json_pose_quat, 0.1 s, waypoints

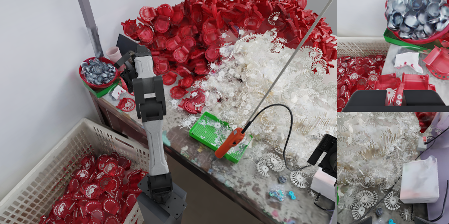R 340 -197 659, 72 2 -69, 3 -100 0, 74. L 263 609 542, -24 62 -74, 96 25 -10, 0. Camera -202 7 1302, 49 39 -78, 62 -78 0
{"right": {"position": [0.340, -0.197, 0.659], "rotation": [0.005, -0.919, -0.013, -0.394], "gripper": 0.074}, "left": {"position": [0.263, 0.609, 0.542], "rotation": [0.308, -0.585, -0.728, -0.181], "gripper": 0.000}}

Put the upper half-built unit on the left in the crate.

{"right": {"position": [0.340, -0.196, 0.658], "rotation": [0.005, -0.919, -0.014, -0.394]}, "left": {"position": [0.241, 0.614, 0.549], "rotation": [0.306, -0.584, -0.729, -0.183]}}
